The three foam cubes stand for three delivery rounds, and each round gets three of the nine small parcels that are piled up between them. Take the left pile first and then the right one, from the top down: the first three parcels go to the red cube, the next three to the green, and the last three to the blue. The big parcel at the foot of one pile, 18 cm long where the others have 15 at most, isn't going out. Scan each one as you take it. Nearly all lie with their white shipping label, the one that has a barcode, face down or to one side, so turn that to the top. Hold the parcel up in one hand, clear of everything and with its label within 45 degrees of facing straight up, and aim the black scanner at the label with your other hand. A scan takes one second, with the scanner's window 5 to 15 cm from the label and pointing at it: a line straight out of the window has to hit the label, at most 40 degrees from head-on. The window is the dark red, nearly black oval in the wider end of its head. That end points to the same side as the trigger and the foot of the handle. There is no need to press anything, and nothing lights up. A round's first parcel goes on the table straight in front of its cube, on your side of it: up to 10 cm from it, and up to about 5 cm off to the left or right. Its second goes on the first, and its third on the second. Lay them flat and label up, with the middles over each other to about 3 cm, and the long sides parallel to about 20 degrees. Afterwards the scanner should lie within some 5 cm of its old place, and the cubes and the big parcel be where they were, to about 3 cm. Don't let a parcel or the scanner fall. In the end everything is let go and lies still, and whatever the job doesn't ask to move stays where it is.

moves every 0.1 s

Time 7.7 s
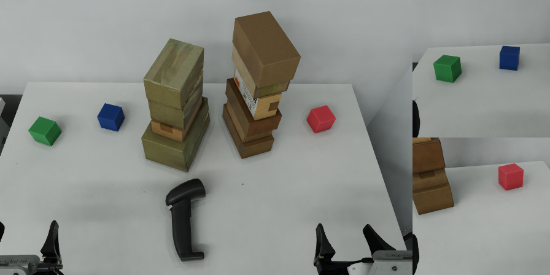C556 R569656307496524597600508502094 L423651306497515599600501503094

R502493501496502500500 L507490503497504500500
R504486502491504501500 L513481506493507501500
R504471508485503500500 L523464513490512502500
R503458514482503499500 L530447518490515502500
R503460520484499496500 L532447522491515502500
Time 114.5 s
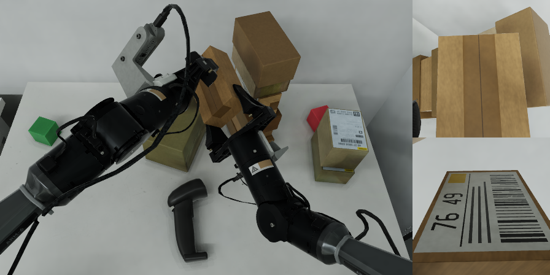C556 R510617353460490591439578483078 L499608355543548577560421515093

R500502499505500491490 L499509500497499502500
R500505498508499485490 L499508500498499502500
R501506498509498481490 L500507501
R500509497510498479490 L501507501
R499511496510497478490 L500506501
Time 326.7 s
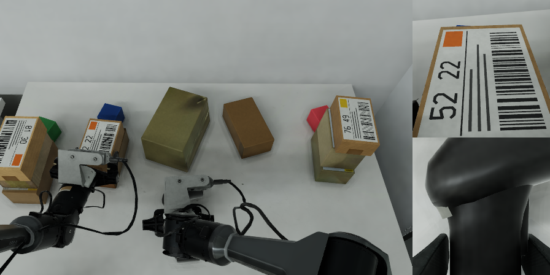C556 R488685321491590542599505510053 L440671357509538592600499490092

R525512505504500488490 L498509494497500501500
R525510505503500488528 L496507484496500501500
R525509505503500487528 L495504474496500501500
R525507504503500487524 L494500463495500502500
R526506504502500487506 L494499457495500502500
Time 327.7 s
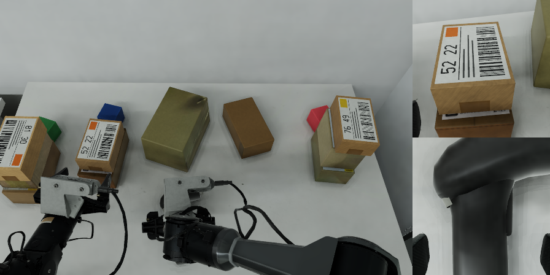C556 R488682319491590542599506511080 L441662338513536592599500486093

R528473490503501487500 L507503494497503502500
R533476504501502487500 L496507506495498501500
R540476517499503486500 L485509518494493500500
R538484518499503486500 L486510515494494500500
R542488524498502485514 L490514507494496501500
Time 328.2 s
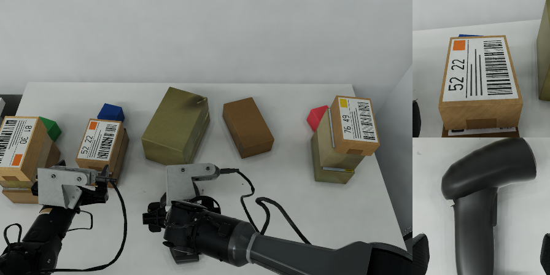C556 R491668319491591540599505511083 L439659341510536593599499489093

R544491529497501485514 L496516501494499501500
R547489535496501486508 L498516500494500502500
R549494536496500486500 L498515499494500502500
R550501536495498487500 L498515499495500502500
R549506534495498487500 L498512499496500502500
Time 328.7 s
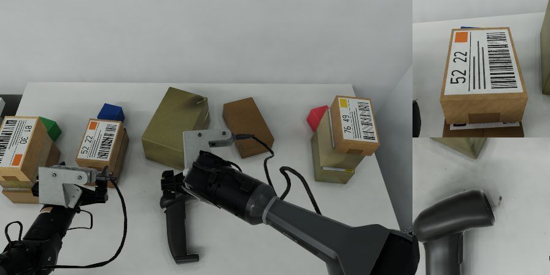C556 R499662332492593537599504512093 L439661341510539592599499490093

R548512534495497488500 L499508499
R546516534495496489500 L499504499
R544519533495496490500 L500502499
R540518535497495492500 L500502499
R537517536498494494500
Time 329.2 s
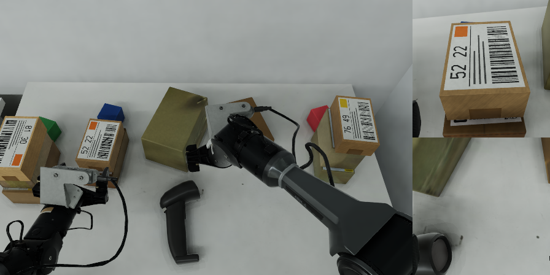C556 R511664349491593535598503517093 L439663341509540591599500490093

R535517536498494495500
R533516536500494495500
R532515535501494496500
R531514535502494496500
R525513522500496496500
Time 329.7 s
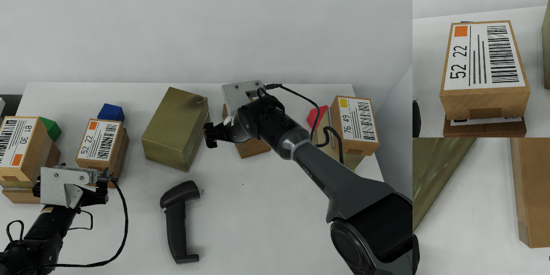C556 R519666366485591540597505525093 L439663341509540591599501489093

R526512521500497496500
R527511522501497496500
R529510525502496496500
R527510521502497496500
R524509515501497496500
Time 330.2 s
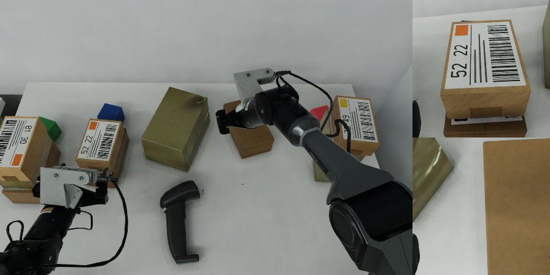C556 R525667377483588545596504529093 L439663341509541591599501490093

R521508511500498496500
R520508508499498496500
R518508505499499496500
R517507503499499497500
R515507502499499497500
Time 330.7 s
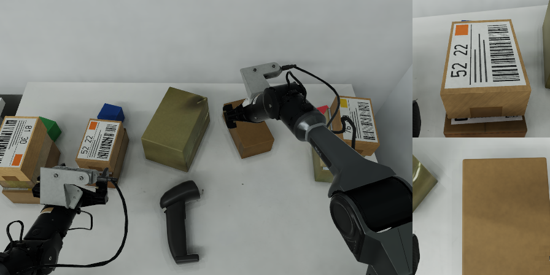C556 R529667383482586548595503531093 L439663341509541591599501490093

R515507502498499497500
R515507502498499497500
R514507501498500497500
R512507499498500497500
R510507497497500497500
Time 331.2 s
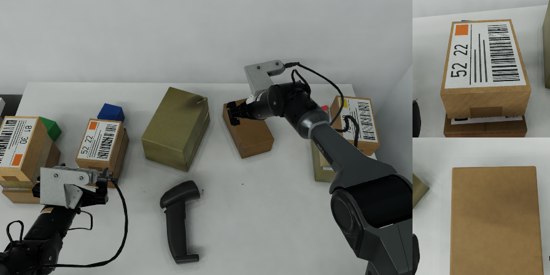C556 R531667385481585549595503531093 L439663341509541591599501490093

R510506496497500496500
R510506495497500496500
R510507494497500497500
R510507494496500497500
R509507494497500497500
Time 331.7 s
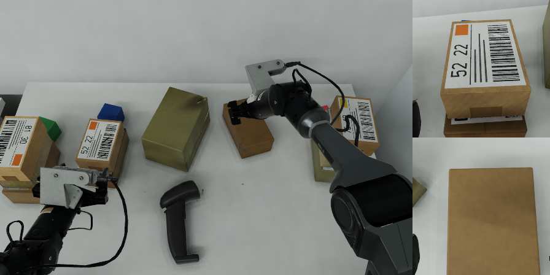C556 R532668385482585549595503530093 L439663341509541591599501490093

R507506494497499497500
R504505495498499498500
R502502497
hold
hold
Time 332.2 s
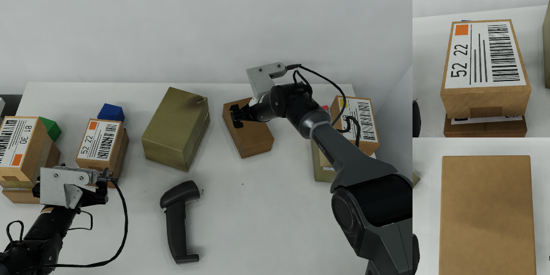C556 R533669384483587547595501531093 L438663341509541591599501490093

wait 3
R500505504
R499510507
R499513509500501500500
R498514511
R497511511
R497508511
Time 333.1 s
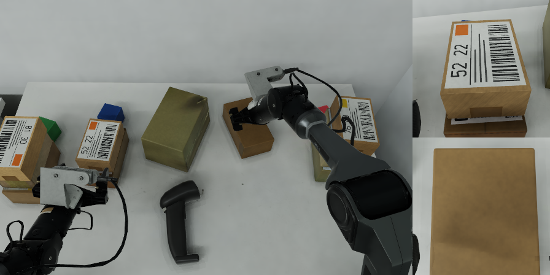C556 R533674385484588545595501531093 L438663341509541591599501490093

R497506511
R497506511
R496506510
R497505509
R497502507
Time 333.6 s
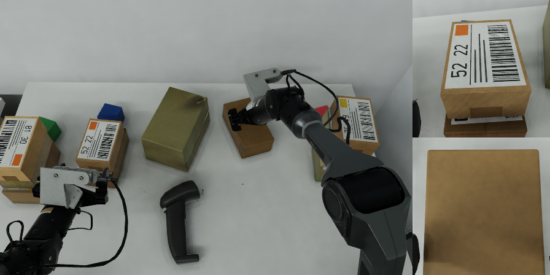C556 R533677387484588545595501531093 L438663341509541591599501490093

R497500506
R497498506
R497498506
R497498506
R498499504
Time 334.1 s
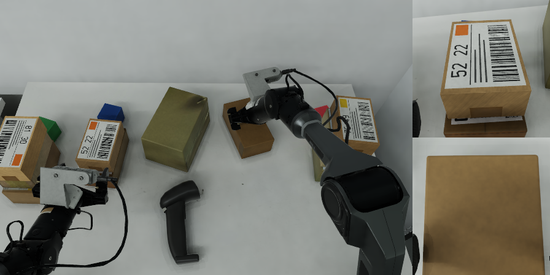C556 R533677388484587546595501531093 L438663341509541591599501490093

R498499502
hold
hold
hold
hold
R496508505 L504497500500499495500
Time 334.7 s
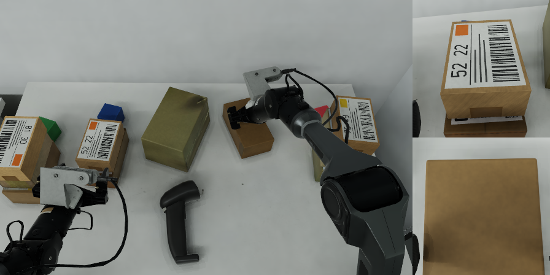C556 R532677389484587547595501530093 L439663341509541591599500490093

R493515509 L508493499501499490500
R493519511 L514489499501498483500
R494519510 L517485499502498479500
R496515509 L519482498502498476500
R497510508 L519480498502497475500
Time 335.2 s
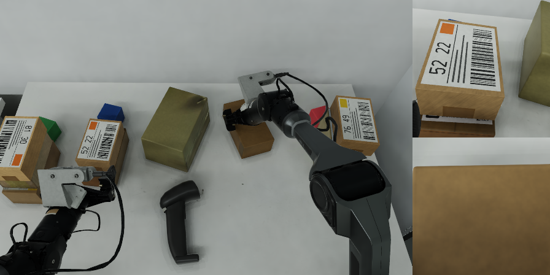C556 R530685393484587546595501530093 L444661340515539591597478493093

R497505505 L519478498502497474500
R498500502 L519477498502497474500
R498497501501499500460 L518475498502497473500
R499497500501499500460 L517474498502498474500
R499497500501499500460 L516474498502498474500
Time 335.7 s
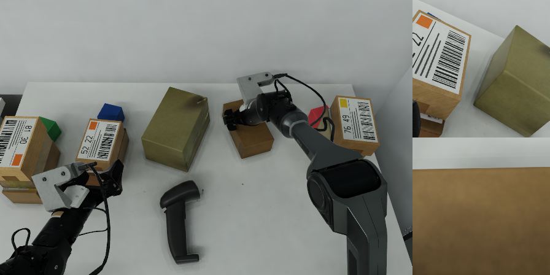C556 R530687393484587546595501530083 L450657338521534592586450498093

R499497500501499500460 L515474497503498474500
R500487500501499500460 L514474496503498474500
R500477499 L513474495502498474500
R500463499501500501490 L512475494501499475500
R499450498502501502490 L510477494501499476500
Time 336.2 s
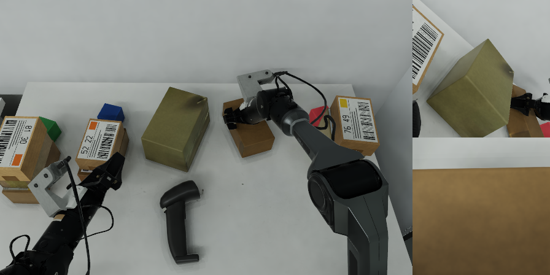C556 R530683393484588545595501531083 L455649336527524593561421502093

R499454499502501503490 L508481496502500482500
R496453497502504507490 L507482497502500484500
R493453494501505512490 L507482496501500484500
R491453493500506514490 L507483495501501484500
R485450493501507517490 L507482495501501483500
